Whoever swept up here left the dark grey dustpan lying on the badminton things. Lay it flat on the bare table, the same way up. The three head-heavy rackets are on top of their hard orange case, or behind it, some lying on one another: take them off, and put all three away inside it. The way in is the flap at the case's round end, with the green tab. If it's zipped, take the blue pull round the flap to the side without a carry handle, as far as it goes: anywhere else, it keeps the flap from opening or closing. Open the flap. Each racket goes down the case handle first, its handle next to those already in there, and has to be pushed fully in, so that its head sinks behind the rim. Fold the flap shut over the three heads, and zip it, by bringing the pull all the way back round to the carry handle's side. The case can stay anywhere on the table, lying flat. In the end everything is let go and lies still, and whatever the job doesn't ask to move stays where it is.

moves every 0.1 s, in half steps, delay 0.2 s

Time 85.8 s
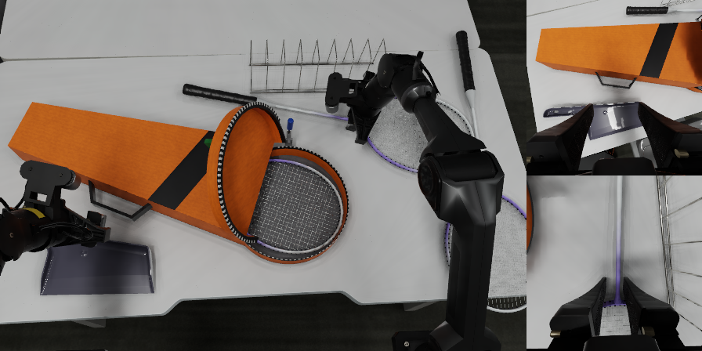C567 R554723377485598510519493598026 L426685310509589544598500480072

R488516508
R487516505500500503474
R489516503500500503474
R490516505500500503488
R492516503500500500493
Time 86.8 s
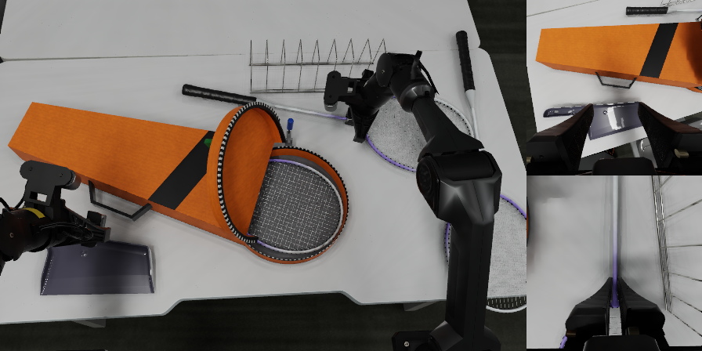C567 R554723378484598511519492598008 L426685310509589544598500480072

R493514499
R494514497
R494514497
R494514497
R494514497
R494490497
R497466497
R512436487503500503493
R528406479507502504492
R535390478512502505492
R539388482514502505493
R540396480512502505492
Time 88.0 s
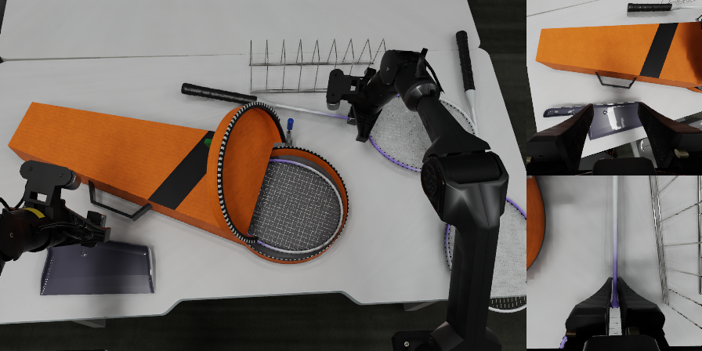C567 R556714376483598513519491598008 L426685310509589544598500480072

R537402477510500504492
R525428482507500504493
R512454490
R504472493
R501480493
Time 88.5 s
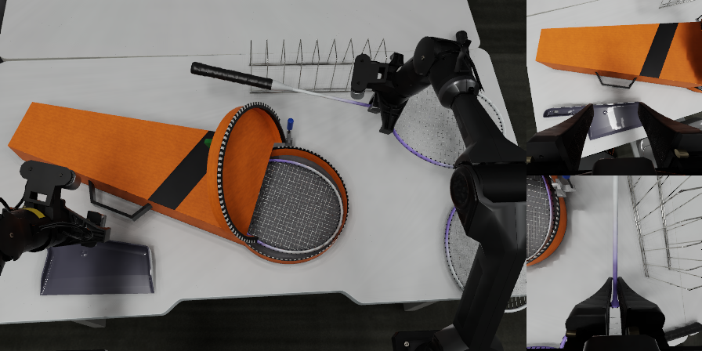C567 R562701374481596518521486597008 L426685310509589544598500480072

R501480493
R501478496
R500480497
R501486499
R501492499
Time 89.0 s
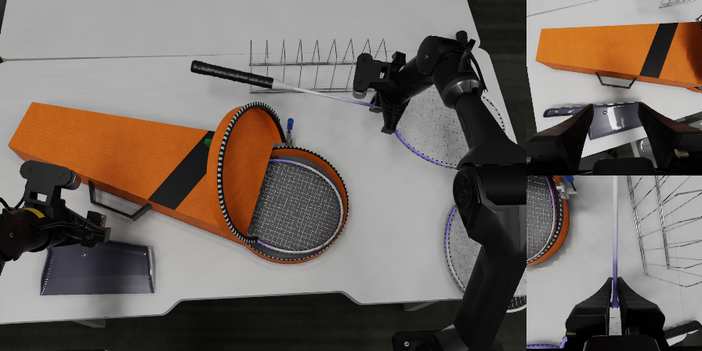C567 R562699373480596519520485597008 L426685310509589544598500480072

hold
hold
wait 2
R523500481499502499492
R545500460497506500492
R560500450497508500492
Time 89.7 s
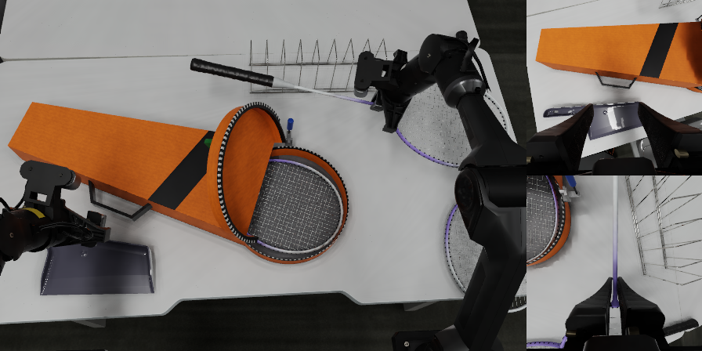C567 R562698372480596519520485597008 L426685310509589544598500480072

R566498450499510501492
R566498452501510501492
R565498454501508501492
R565498454500508500492
R565498454500508500492
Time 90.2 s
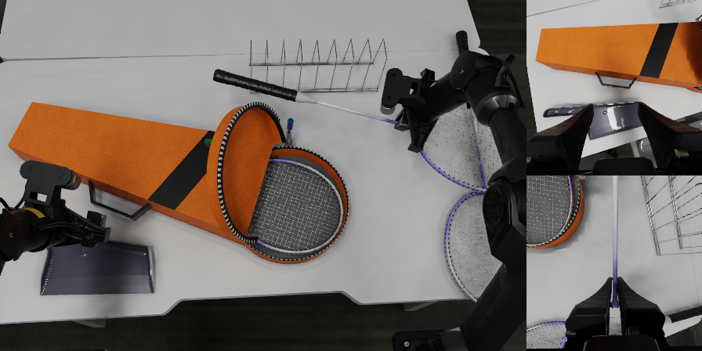C567 R576698359480597515526490596008 L426685310509589544598500480072

R563498452501510499492
R563498450501510499492
R565500448500510500492
R563500450500508500492
R557502444500508500492
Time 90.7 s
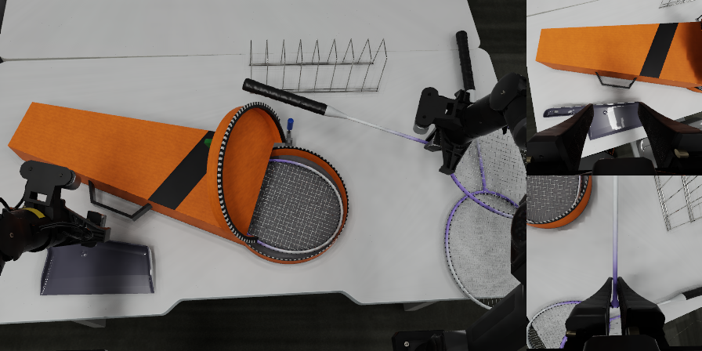C567 R589697347481597515532492594008 L426685310509589544598500480072

R553504437500508500493
R549504436501510499493
R547506435503510500492
R546506433504510498492
R543508433504510498492
